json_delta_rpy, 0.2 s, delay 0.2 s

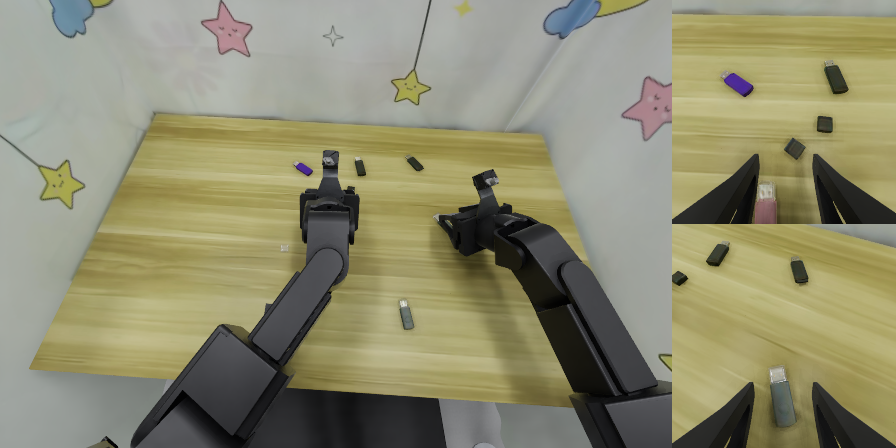R 508 -223 43, 71 28 -65, 36 -93 -1, 44. L 552 19 48, 77 -3 -64, -4 -100 -1, 42. Base. Camera 217 23 547, 48 -3 -88, -3 -100 1

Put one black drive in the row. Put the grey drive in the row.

{"right": {"position": {"x": 1.0, "y": -2.4, "z": -6.7}, "rotation": {"roll": 0.4, "pitch": -0.2, "yaw": -0.3}}, "left": {"position": {"x": 36.5, "y": -22.8, "z": 1.3}, "rotation": {"roll": -0.1, "pitch": 0.0, "yaw": -1.5}}}
